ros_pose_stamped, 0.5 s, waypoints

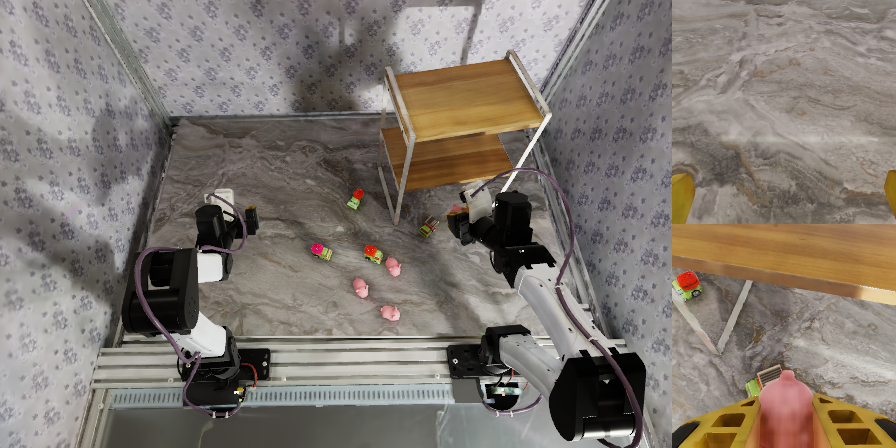R 306 -239 148, 75 31 -59, 39 -92 1, 20. L 381 325 61, 87 4 -49, 4 -100 -2, 93. Camera -149 33 951, 48 1 -88, -1 -100 -2
right_pose: {position: {x: 0.3064, y: -0.2394, z: 0.1481}, orientation: {x: -0.872, y: -0.180, z: -0.446, w: 0.087}}
right_gripper: {position: 0.0203}
left_pose: {position: {x: 0.3808, y: 0.3247, z: 0.0607}, orientation: {x: -0.862, y: -0.013, z: -0.506, w: 0.017}}
left_gripper: {position: 0.0930}

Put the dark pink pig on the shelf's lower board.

right_pose: {position: {x: 0.3469, y: -0.2854, z: 0.2118}, orientation: {x: -0.858, y: -0.063, z: -0.508, w: 0.040}}
right_gripper: {position: 0.0000}
left_pose: {position: {x: 0.3809, y: 0.3247, z: 0.0608}, orientation: {x: -0.862, y: -0.013, z: -0.507, w: 0.017}}
